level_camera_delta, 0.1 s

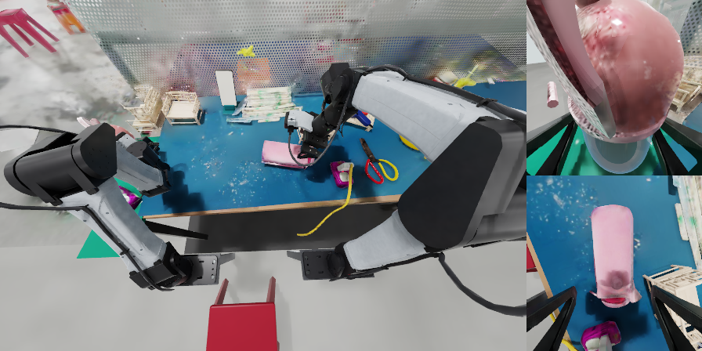R 135 425 318, -32 94 13, 17 -8 98, 98. L -499 490 331, -85 12 51, 51 1 86, 92. Camera 554, 1 91 42, 100 -1 0

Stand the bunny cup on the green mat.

R500499501501500500500 L501501500500500500506
